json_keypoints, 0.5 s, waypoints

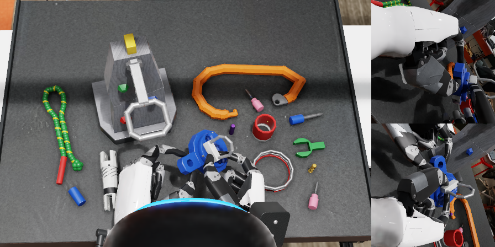R 302 -53 95, 81 58 4, 53 -70 -48, 10, tips 5 89 179, -5 116 176, -14 82 116, -32 84 115, -51 89 116. L 283 -14 99, 54 -84 -9, -82 -49 -30, 25, tips -2 -78 183, -12 -121 179, -21 -81 116, -38 -83 114, -56 -87 113. Camera 2 17 861, 42 -3 -91, -1 -100 3
{"right": {"points": [204.0, -122.5, 90.0, 293.7, -42.3, 102.2, 309.3, -63.1, 88.1], "thumb": [5.3, 88.7, 179.2], "index": [-5.2, 115.7, 176.5], "middle": [-14.4, 81.6, 115.9], "ring": [-32.0, 83.7, 114.9], "little": [-50.6, 88.6, 116.1]}, "left": {"points": [219.0, 86.9, 109.3, 265.0, -24.9, 91.9, 302.0, -2.7, 105.7], "thumb": [-2.4, -77.8, 182.6], "index": [-12.2, -121.1, 178.7], "middle": [-20.9, -81.1, 115.9], "ring": [-37.7, -82.6, 113.7], "little": [-55.7, -87.2, 112.7]}}

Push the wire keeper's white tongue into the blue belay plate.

{"right": {"points": [204.3, -117.2, 87.1, 295.8, -39.6, 97.3, 306.5, -53.6, 87.9], "thumb": [5.3, 88.2, 179.5], "index": [-5.2, 115.3, 176.3], "middle": [-14.4, 81.7, 115.7]}, "left": {"points": [219.6, 88.2, 109.7, 276.4, -17.2, 96.6, 292.6, -7.3, 102.7], "thumb": [-2.3, -77.0, 182.9], "index": [-12.2, -120.9, 178.6]}}
